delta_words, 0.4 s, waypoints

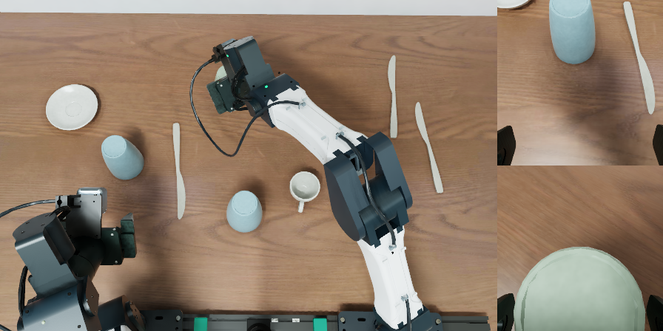R -28 825 486, -34 76 55, 86 0 52, 86. L -245 739 159, 0 73 68, 100 0 0, 90. Camera 899, 1 94 34, 100 -1 0

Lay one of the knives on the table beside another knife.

R right 43 up 55 near 25 tipnear 1 cw 3 tipright 1 close 1 L right 0 open 1
